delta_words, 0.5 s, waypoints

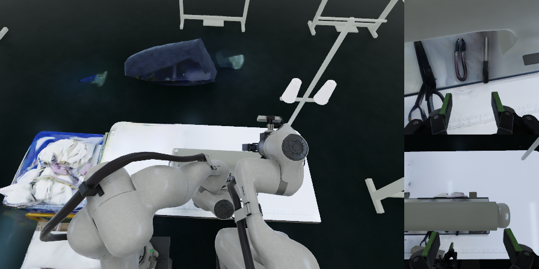R 247 798 450, 0 87 49, 100 1 0, 90. L 130 1091 365, 10 87 48, 98 -2 -17, 60. Camera 1197, 2 84 54, 100 -2 0

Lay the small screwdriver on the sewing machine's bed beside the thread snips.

R open 1 L left 9 up 2 near 2 tipleft 1 close 1
